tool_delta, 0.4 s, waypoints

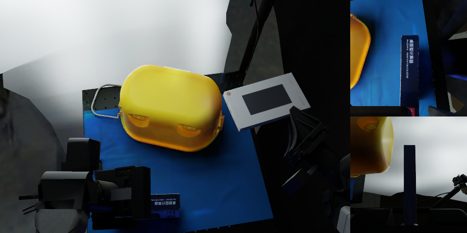R 273 716 335, -69 1 72, 1 -100 2, 12. L -128 763 136, 44 89 11, 4 10 -99, 67. Camera 929, 0 91 41, 100 0 0

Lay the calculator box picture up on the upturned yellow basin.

R500500500500500500488 L488503527495501498501
